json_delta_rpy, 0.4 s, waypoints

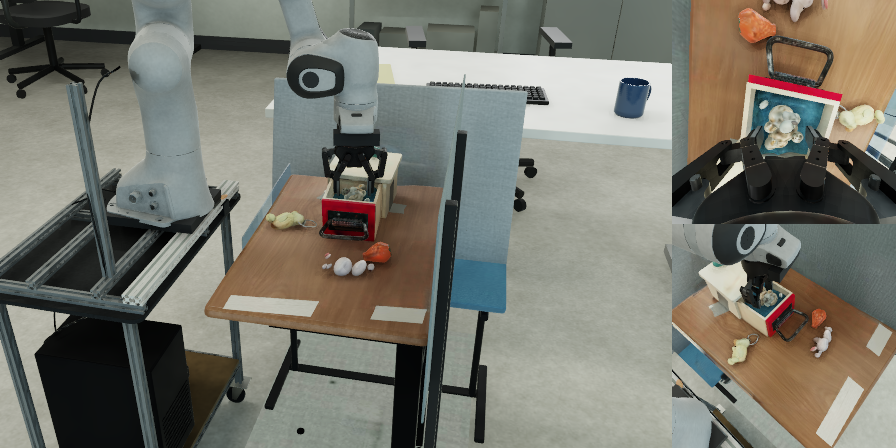R 361 86 87, -1 0 -100, -97 -22 1, 57. Camera 600 -1222 738, -18 86 -48, 98 21 0

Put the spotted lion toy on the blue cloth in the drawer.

{"arm": {"position": {"x": -1.1, "y": 0.0, "z": 58.9}}}
